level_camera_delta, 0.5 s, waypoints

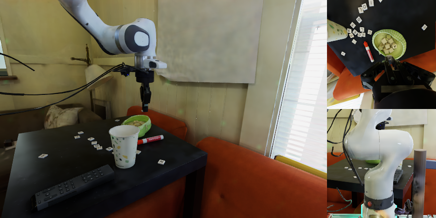R -74 186 695, 1 100 1, -27 -1 96, 17. Camera 301, 1 26 97, 100 -4 0

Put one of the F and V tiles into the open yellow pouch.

R461538513499523501483
